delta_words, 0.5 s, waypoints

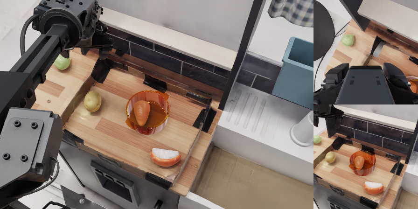R -132 485 388, -18 94 29, 98 17 6, 56. Camera 751, 0 87 50, 100 0 0

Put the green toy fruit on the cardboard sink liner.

R left 32 down 20 away 18 tipnear 5 cw 12 tipright 3
